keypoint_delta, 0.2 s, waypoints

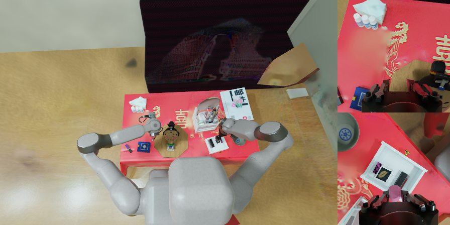R 366 1360 381, -5 100 1, -65 -3 -76, 24. L -125 1243 433, -5 95 31, 98 0 18, 36. Camera 1491, -2 91 41, 100 2 0

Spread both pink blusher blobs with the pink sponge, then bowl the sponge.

R526505503505499494517501499 L480511479487498509497497505
